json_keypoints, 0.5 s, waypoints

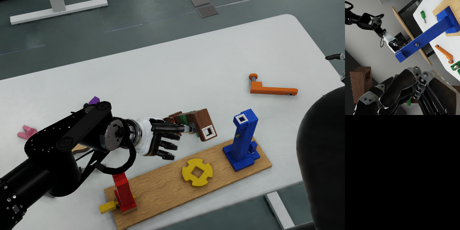R 441 -320 205, 44 89 -8, 88 -42 21, 88, tips -47 102 183, -42 204 190, -52 124 145, -72 130 134, -91 136 124. L 393 18 194, 8 -100 -2, 59 6 -81, 27, tips 51 111 185, 55 176 196, 55 125 144, 76 130 135, 96 133 126. Camera -14 172 858, 56 -15 -82, -26 -97 0
{"right": {"points": [388.4, -427.3, 214.0, 393.3, -297.3, 193.5, 489.2, -342.6, 215.9], "thumb": [-46.9, 101.7, 182.6], "index": [-41.7, 204.2, 189.7], "middle": [-52.4, 124.5, 144.9], "ring": [-71.6, 130.1, 133.8], "little": [-90.9, 136.1, 123.7]}, "left": {"points": [383.6, 138.1, 196.7, 407.0, 20.0, 175.2, 379.2, 17.0, 213.2], "thumb": [51.4, 111.5, 185.5], "index": [54.9, 175.5, 196.3], "middle": [55.0, 125.0, 144.0], "ring": [75.9, 129.7, 135.3], "little": [96.2, 133.3, 126.4]}}

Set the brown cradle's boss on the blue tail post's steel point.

{"right": {"points": [388.4, -427.2, 214.3, 391.8, -296.5, 193.3, 490.8, -343.3, 216.5], "thumb": [-46.9, 102.1, 182.5], "index": [-42.0, 203.6, 190.1]}, "left": {"points": [338.8, 120.0, 206.1, 385.0, 8.8, 204.6, 380.2, 8.4, 224.0], "thumb": [51.4, 111.1, 185.5], "index": [54.9, 175.7, 196.3]}}
